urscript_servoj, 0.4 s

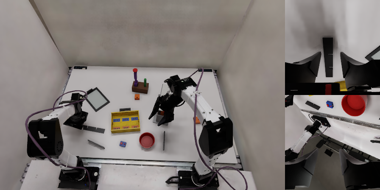R joints 21 102 92 -80 -41 39, 231 -78 220, -23 61 -76, -37 -78 -51, 50. L joints 6 92 52 -45 -21 -75, 265 359 39, 5 36 -93, 99 -15 0, 51. Camera -127 -36 968, 56 3 -83, 4 -100 -1
servoj([0.3640, 1.7749, 1.5983, -1.4028, -0.7226, 0.6729]) # right
rq_move(106) # right
servoj([0.1026, 1.6083, 0.9061, -0.7827, -0.3622, -1.3025]) # left
rq_move(104) # left

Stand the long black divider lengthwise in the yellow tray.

rq_move(108) # right
servoj([0.1018, 1.6390, 0.8690, -0.7042, -0.3658, -1.3037]) # left
rq_move(107) # left
